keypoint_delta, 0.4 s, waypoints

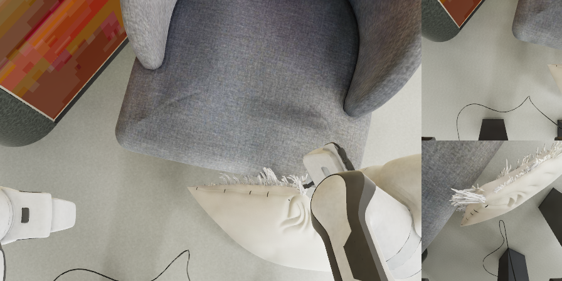R 209 859 30, -41 91 -10, 46 11 -88, 78. L -319 770 9, -1 100 2, 100 1 2, 78. Camera 1083, 0 98 18, 100 0 0

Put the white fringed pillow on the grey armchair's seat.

R531556503507492532415467509
